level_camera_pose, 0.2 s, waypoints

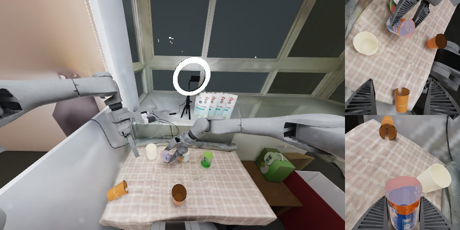R -24 570 433, -57 82 6, -38 -33 86, 70. L -200 446 381, 26 94 -21, 47 -31 -83, 119. Base. Camera 668, 1 50 86, 100 -2 0
R494643358443582506462467586070 L450612345526594479547469417119 B500500500

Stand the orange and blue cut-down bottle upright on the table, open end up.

R497641358429570493471480594065
